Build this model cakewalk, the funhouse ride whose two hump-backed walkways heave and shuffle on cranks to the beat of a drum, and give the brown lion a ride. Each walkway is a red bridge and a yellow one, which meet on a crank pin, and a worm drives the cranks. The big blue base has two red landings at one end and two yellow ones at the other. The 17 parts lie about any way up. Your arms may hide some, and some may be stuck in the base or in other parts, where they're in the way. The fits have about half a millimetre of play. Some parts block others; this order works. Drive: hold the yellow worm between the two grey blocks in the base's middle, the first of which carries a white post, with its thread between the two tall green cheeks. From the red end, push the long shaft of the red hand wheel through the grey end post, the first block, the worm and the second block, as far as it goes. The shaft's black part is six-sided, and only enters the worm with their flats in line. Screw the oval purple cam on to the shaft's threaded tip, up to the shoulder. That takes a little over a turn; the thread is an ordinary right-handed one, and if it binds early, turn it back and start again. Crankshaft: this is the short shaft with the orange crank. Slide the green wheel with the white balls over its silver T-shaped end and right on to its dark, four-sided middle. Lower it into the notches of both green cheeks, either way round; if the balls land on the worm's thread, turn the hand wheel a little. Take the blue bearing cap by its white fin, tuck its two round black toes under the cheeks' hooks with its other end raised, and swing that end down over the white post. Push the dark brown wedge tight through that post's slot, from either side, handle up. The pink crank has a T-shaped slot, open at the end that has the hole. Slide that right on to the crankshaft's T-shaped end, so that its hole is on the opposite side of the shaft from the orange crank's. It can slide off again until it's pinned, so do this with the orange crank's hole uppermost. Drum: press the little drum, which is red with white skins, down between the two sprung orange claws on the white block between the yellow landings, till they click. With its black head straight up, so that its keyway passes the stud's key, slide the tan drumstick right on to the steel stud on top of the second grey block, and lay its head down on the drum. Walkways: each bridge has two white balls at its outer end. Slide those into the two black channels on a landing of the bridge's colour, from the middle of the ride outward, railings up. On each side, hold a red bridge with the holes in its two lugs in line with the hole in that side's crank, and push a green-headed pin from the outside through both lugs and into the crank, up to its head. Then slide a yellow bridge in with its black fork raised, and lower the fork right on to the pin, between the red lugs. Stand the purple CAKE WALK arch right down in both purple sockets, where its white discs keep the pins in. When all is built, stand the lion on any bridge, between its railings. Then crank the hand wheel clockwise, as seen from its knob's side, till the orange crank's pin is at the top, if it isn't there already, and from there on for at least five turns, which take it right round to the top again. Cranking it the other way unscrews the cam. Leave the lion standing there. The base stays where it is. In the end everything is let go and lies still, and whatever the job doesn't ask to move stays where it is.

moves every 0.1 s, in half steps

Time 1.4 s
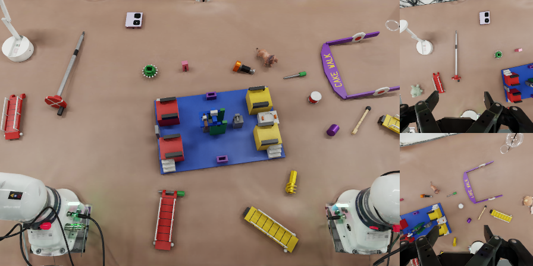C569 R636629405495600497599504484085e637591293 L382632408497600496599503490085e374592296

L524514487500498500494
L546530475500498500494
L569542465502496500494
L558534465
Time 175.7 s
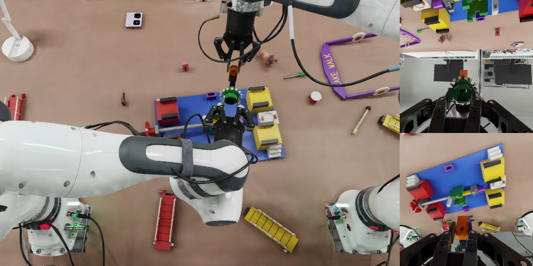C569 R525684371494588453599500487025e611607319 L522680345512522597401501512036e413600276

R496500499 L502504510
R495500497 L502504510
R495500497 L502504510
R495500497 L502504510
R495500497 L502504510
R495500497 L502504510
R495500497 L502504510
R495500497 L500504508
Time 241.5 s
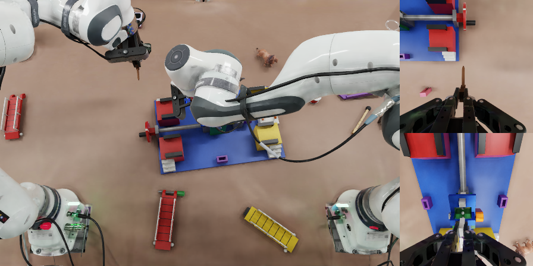C569 R513721353531595504486500599010e595609309 L443710395500600501401500486009e388595300

R496506501501500482490
R496506501501500484490
R496506501501500486490
R498504500500500490490
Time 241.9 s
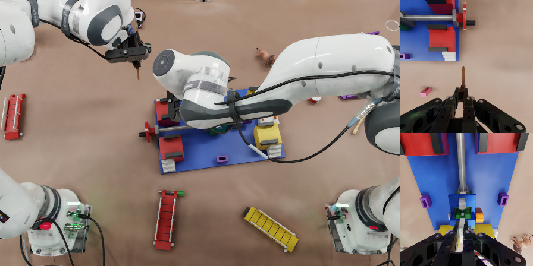C569 R512722353539592505486500599010e591613310 L443710395500600501401500486009e388595300

hold
hold
hold
hold
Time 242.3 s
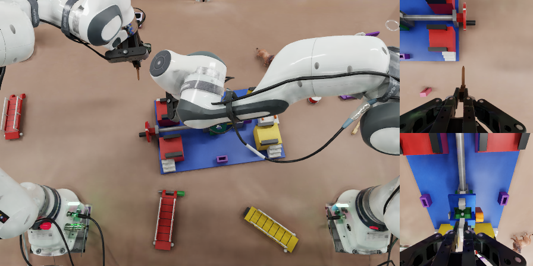C569 R512722353540591505487500599010e590614311 L443710395500600501401500486009e388595300

hold
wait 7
R500504500498498500514
R500504500498498500512
R500504500498498500512
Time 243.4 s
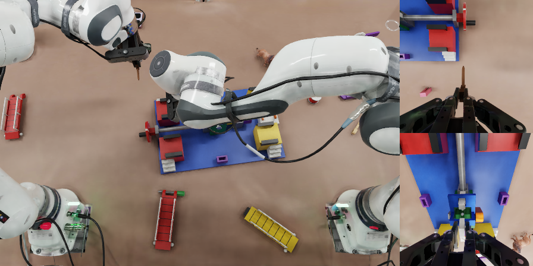C569 R512722353541591505486500599020e589614311 L443710395500600501401500486009e388595300

R500502500498498500506
hold
hold
hold
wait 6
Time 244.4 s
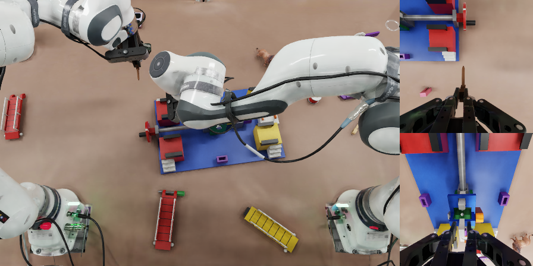C569 R512722353541591505486501599022e589615311 L443710395500600501401500486009e388595300

hold
hold
R489478498
R481458497
R482430499501508504500
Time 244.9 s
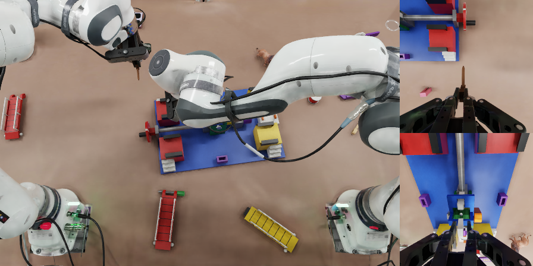C569 R511721354540591506485500599022e589615311 L443710395500600501401500486009e388595300

R489406498501514504500
R497416493500512502500
R529440501503520504507
R562466505505528505507
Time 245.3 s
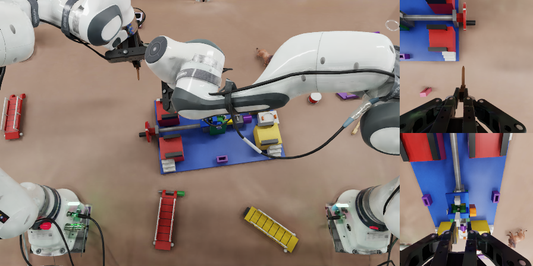C569 R510714356538592504490499600025e590614311 L443710395500600501401500486009e388595300

R591486505505536507507
R583492499505528505500
R593494495505530507506
R597496494507532507506
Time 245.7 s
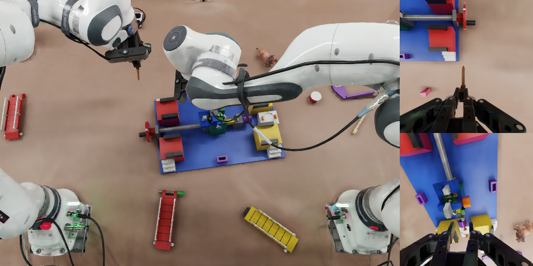C569 R519716360536593500503499600032e596610311 L443710395500600501401500486009e388595300

R607498496510536508506
R590492491507530507500
R594492490507530507506 L526504489
R596494492508532509506 L551508478
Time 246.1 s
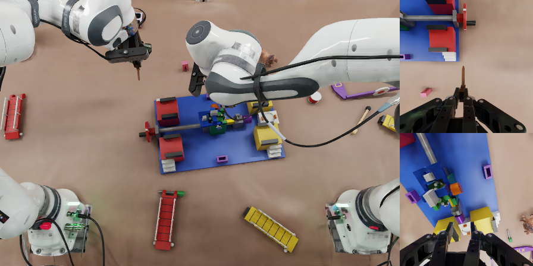C569 R530718363533594498517497599038e603605309 L444710394500600501401500487009e388595300

R603498495510536508506 L576510469
R586494492507530507500 L565510476
R590494491508532509505 L569514477
R592496493508534509505 L572516480
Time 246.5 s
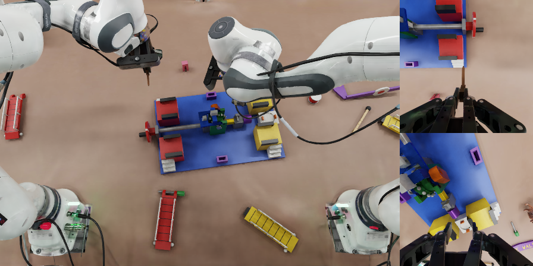C569 R541721367529595496530495595043e608601307 L454710389500600501401500488009e390595299

R601500495510538510505 L582518481
R584494490507530507500 L567516487
R588494490508530509506 L573516488
R588494492508534509506 L575516488
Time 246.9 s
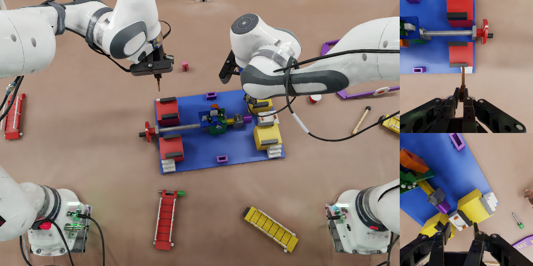C569 R552724370526597494542494590049e613598304 L463712384500600501401500488009e393596300

R597498496510538510506 L585516484
R582494491507530507500 L569514489
R584496490508532509505 L573516488
R586496490508534509505 L575516488
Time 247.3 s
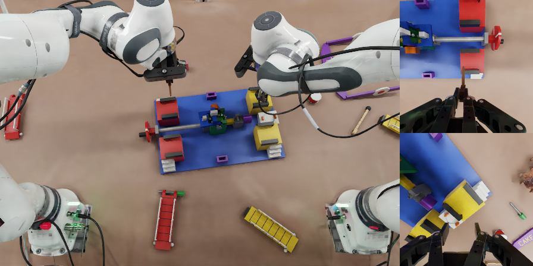C569 R563726373522597494554493584054e618596302 L474713380501600501401501488009e397597301

R595500496508538511505 L585516484
R578494491508530509500 L567514489
R580494491508532509505 L571516489
R580496491508534509505 L573516488
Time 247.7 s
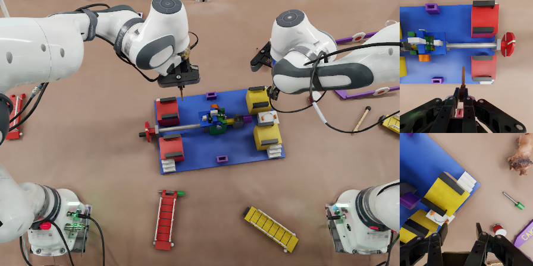C569 R574729377517598494565494576059e621595301 L484714376501600501401502488009e401599302

R590498493508538509505 L583516484
R573494490507532507500 L565514490
R576496492508532509500 L563518486499496504491
R576496492508534511500 L559522487499496504491
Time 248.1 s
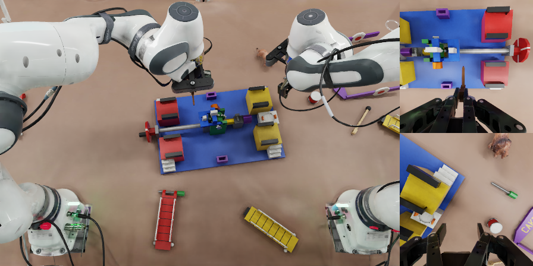C569 R585732380513599494575494566062e624594301 L494715372502600501401502488009e406602304

R587500496508538511500 L564524482499496506491
R571494489508532509500 L551520488499496506491
R571494491508532509500 L535524493499496506491
R571494491508534509500 L520528498499496504491
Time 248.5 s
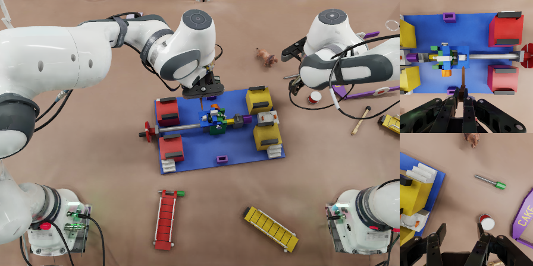C569 R596735383509599495583496555062e627594301 L500718369501600501401501488009e409604305

R576496494508536509500 L508530500499496504491
R565494490508532509500 L507524503
R557492489507528507500 L507520505
R546490487505526507500 L509516504
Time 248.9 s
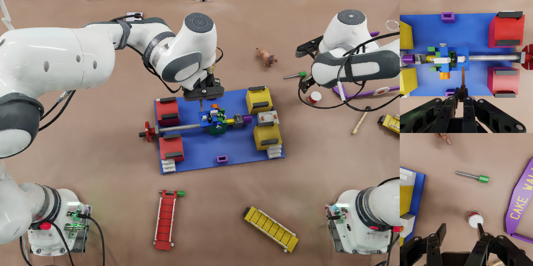C569 R607737386506600496589497545062e629594301 L500721368500600500401500488009e410605305

R540490486505524507500 L509514506
R536490485505522507500 L509514506
R530490484505520507500 L509514506
R525490483503518506500 L509514504
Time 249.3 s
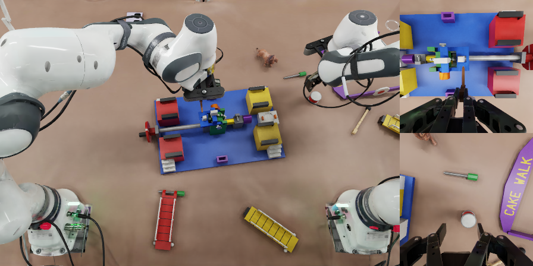C569 R612738387503600498593498537062e630594302 L500721368500600500401500488009e411605305

R521488482503516506500 L509514504
R517488483503514506500 L509514504
R517490483503514506500 L509514504
R517490483503514506500 L507514505
